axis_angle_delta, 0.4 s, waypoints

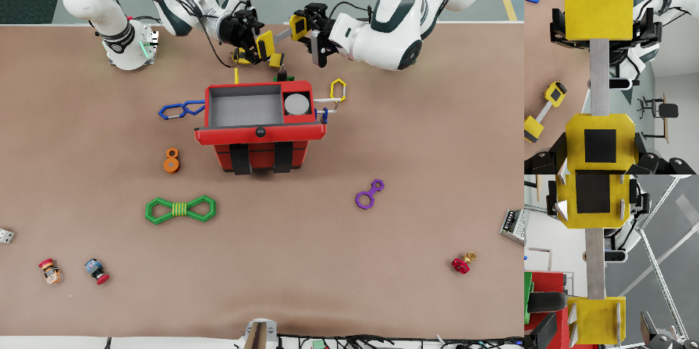R 232 19 347, 65 65 39, -38 -16 91, 89. L 151 117 329, -64 -67 -38, -38 -17 91, 71. Camera 863 31 1039, -33 -2 -94, -1 100 -2

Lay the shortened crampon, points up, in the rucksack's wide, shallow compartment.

right position: 0.6 0.6 0.0; rotation: -0.42 -0.52 0.74 0.3; gripper: 8.9
left position: 0.0 0.0 0.0; rotation: -0.23 0.46 -0.86 0.2; gripper: 3.0
